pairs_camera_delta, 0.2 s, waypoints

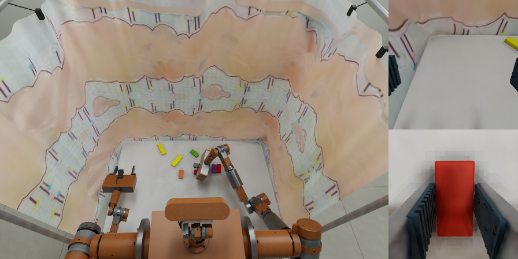R 28 262 1422, -26 49 83, 24 -80 55, 28. L -397 225 1327, -1 -54 84, 100 -1 1, 88. Camera 1336, 1 -57 -82

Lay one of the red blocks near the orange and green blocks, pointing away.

R: position x=-5 y=-9 z=-5 rotation rx=-0.1 ry=+5.1 rz=+7.3 grip=-27 | L: position x=-1 y=+2 z=+1 rotation rx=-0.1 ry=+0.0 rz=+0.0
